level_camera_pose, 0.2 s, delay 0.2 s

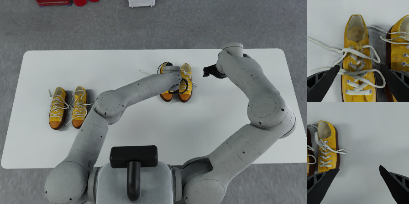R 325 977 492, 1 98 17, 100 0 -7, 82. L 94 1087 524, 0 92 39, 100 0 -1, 82. Camera 1157, 2 94 34, 100 -2 0
R581744373501598517600500493082 L523772381500592539600500499082

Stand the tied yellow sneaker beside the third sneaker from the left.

L515754371500591541600500499082
